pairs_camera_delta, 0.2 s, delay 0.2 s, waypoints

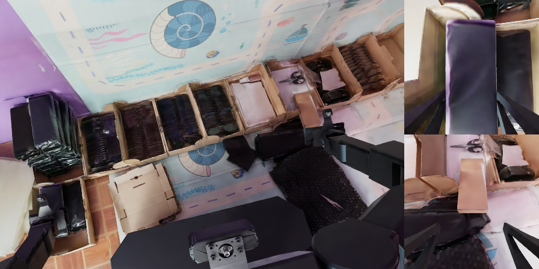R 453 -22 1140, -2 -33 94, 99 -16 -3, 99. L -549 293 1072, -31 -9 95, 94 -19 29, 71. Camera 1182, 0 -36 -93

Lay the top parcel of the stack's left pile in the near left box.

R: position x=+1 y=+0 z=+0 rotation rx=+0.3 ry=+0.4 rz=+0.2 grip=+1 | L: position x=+7 y=-3 z=-3 rotation rx=+0.0 ry=-0.1 rz=-0.3 grip=+9
